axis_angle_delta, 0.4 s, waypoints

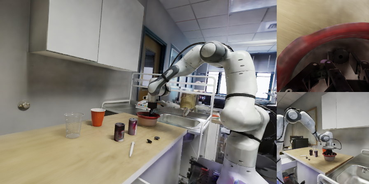R 543 -186 173, 0 1 -100, -43 91 1, 36. Camera 85 741 464, 54 -84 -6, -83 -54 9

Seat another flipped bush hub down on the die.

position: -0.3 0.1 6.0; rotation: -0.26 0.43 0.87 0.9; gripper: 4.5
